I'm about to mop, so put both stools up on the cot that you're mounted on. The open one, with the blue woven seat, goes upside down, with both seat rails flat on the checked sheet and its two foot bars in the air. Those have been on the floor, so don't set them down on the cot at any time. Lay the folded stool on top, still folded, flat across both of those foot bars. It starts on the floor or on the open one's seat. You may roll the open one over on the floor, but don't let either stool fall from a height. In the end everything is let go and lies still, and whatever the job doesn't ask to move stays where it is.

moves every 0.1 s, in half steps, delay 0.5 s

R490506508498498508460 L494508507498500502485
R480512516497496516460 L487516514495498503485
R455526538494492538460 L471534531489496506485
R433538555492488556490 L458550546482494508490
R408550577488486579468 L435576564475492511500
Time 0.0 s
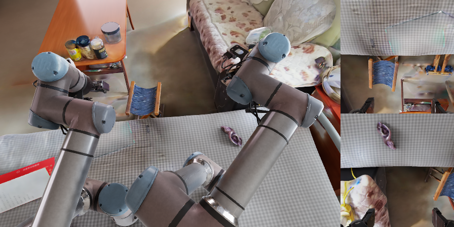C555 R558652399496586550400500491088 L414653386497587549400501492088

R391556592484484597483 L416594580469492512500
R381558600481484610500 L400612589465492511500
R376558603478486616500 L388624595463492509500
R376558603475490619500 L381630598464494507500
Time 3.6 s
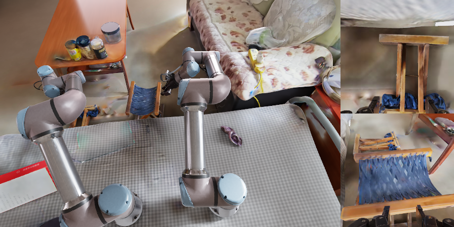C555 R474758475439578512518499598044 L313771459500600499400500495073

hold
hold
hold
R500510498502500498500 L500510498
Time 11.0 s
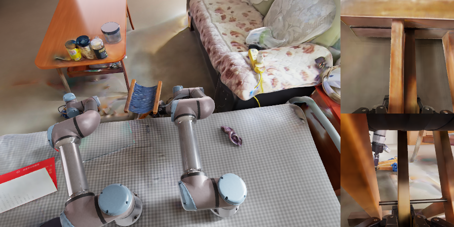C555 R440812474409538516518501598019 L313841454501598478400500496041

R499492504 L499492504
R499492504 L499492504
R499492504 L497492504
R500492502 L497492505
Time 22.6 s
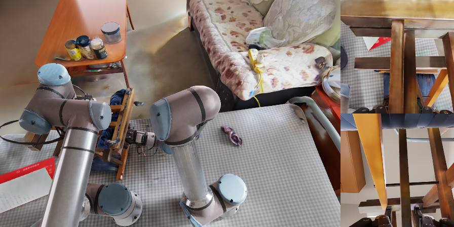C555 R416715373407464501500498400037 L395675355480598501508500600041

R602492538498524479500 L502508500
R567494522499516487500 L502504500500498500530
R540496513500510492500 L500502500500498500530
R521498506499506496500 L500500500500498500530
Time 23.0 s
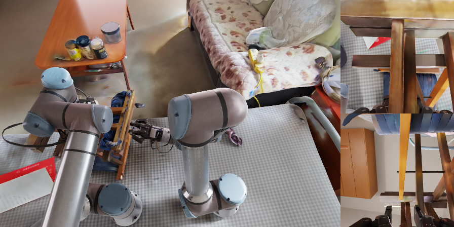C555 R439712382404477516484499401037 L395679355480598501507500600041

R509498504 L500500500500498500530
R504498501 L500500500500500500525
R502498500 L500500500500500500508
hold
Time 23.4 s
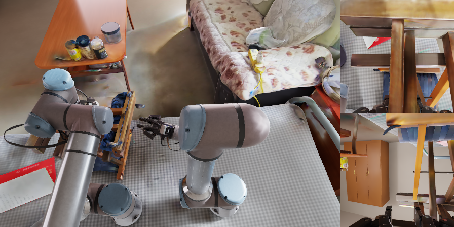C555 R450711386404485525475500403037 L395680355480598501507500600041

hold
hold
hold
hold
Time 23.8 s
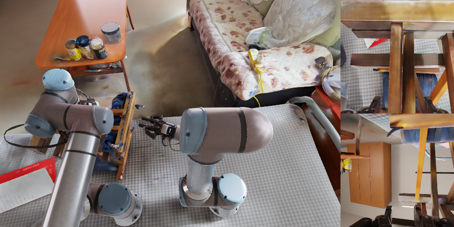C555 R451711387405486527473499404037 L395680355480598501506500600071

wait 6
L502490498
L504478499
L508448502
L509420506
L494390519
L477370532
L447368548
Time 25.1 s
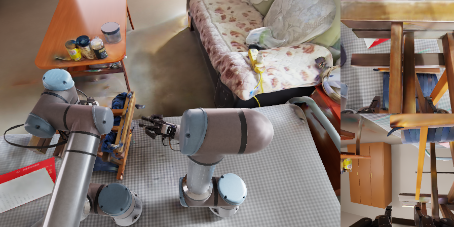C555 R451711387405486527473499404037 L395680355480598501506500600071

L424372560
L423396557
L428418550
L448446534
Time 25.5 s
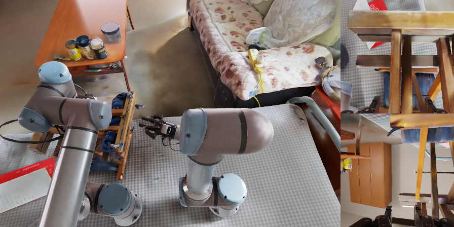C555 R452711387405486527473499404037 L396672355480598501506500600071

L467468522
L481482510
L492490507
L497494504
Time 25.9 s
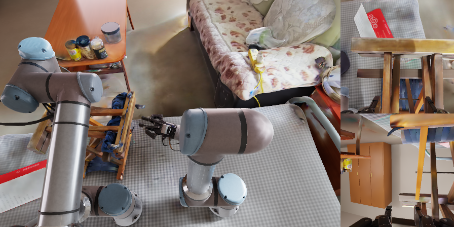C555 R452711387405486527473499404037 L387655362480598501506500600071

hold
hold
hold
hold
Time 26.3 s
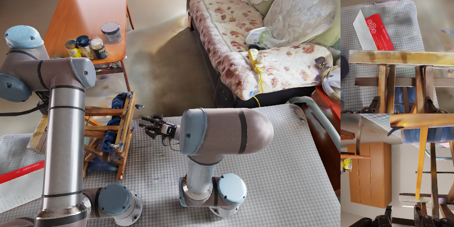C555 R451711387405486527473499404037 L384652365480598501506500600071

hold
hold
hold
hold
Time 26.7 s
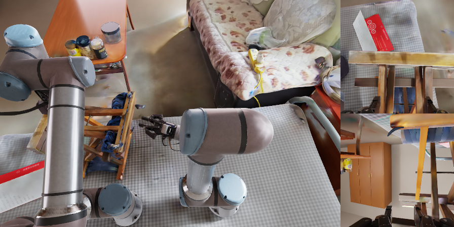C555 R452711387405486527473500404037 L383651365480598501506500600071

hold
hold
hold
hold
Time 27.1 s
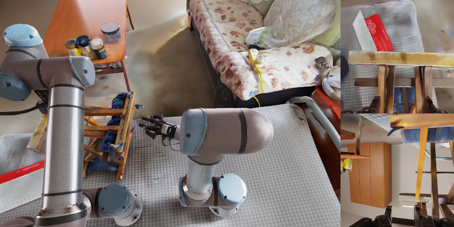C555 R452711387405486527473499404037 L383651365480598501506500600071

hold
hold
hold
hold
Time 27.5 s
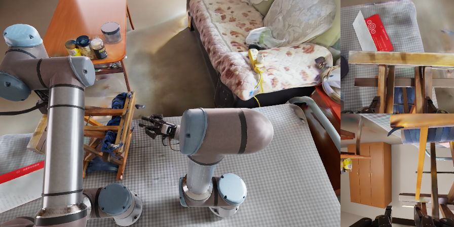C555 R452711387405486527473499404037 L383651365480598501506500600071

done
